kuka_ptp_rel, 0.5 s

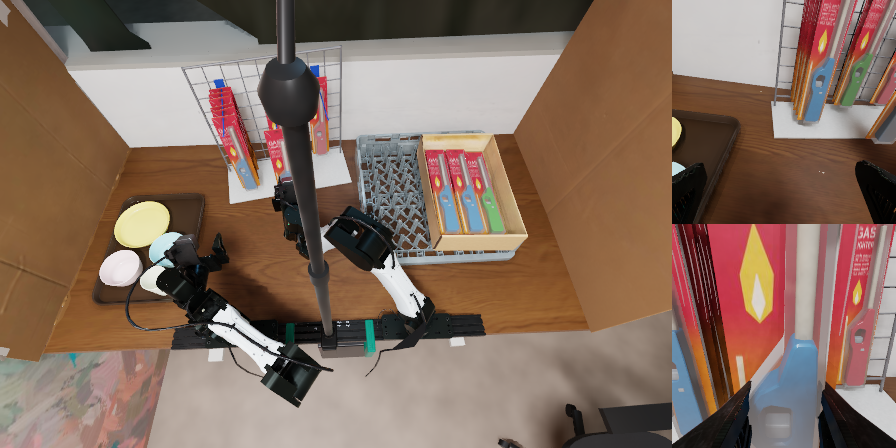R joints 54 129 67 72 43 -6, 425 117 191, 98 16 13, 16 -99 -2, 36. L joints 53 20 8 -1 50 2, 223 337 200, 99 6 -13, 7 -99 12, 91. Camera -186 -19 976, 49 -1 -87, -4 -100 -1

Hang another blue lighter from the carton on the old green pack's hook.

R: PTP_REL {A1 -1.27, A2 1.43, A3 2.11, A4 -0.97, A5 -1.18, A6 0.25}
R: GRIP(0.0)
